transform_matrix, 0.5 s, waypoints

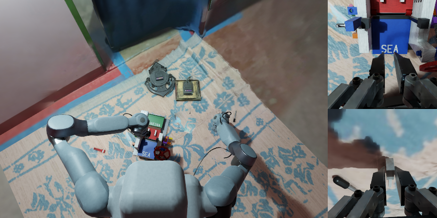R 549 -473 14, 38 -31 -87, 63 77 0, 14. L 340 103 252, -3 1 -100, -23 -97 0, 13. Camera 48 -24 1555, 35 0 -94, 0 -100 0
right matrix: -0.674 0.634 0.379 0.549 0.551 0.774 -0.314 -0.473 -0.492 -0.003 -0.871 0.014; gripper: 0.014
left matrix: 0.974 -0.226 -0.034 0.340 -0.226 -0.974 0.007 0.103 -0.034 0.000 -0.999 0.252; gripper: 0.013

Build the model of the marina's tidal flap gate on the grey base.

right matrix: -0.670 0.639 0.378 0.549 0.557 0.769 -0.312 -0.471 -0.490 0.001 -0.872 0.026; gripper: 0.000
left matrix: 0.972 -0.234 -0.024 0.340 -0.234 -0.972 0.008 0.103 -0.026 -0.002 -1.000 0.251
